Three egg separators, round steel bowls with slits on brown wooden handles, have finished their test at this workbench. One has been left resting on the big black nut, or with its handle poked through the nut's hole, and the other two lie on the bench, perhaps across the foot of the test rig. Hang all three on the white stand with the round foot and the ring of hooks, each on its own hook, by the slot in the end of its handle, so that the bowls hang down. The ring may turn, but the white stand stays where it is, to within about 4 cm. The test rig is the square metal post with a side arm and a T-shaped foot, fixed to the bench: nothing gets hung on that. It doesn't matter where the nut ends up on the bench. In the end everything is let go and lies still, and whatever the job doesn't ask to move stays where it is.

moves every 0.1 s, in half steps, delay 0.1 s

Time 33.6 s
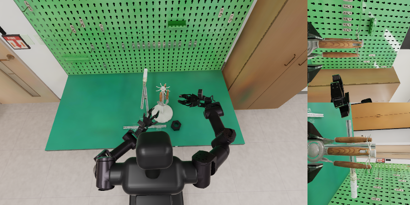C559 R544776424406517529529501596040e596744324 L497780402555475579582499443041e412776298

hold
hold
hold
hold
hold
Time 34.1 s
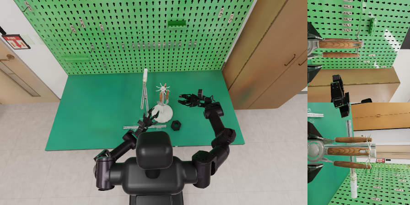C559 R544776424406517529529501596040e596744324 L497780402555475579582499443041e412776298

done
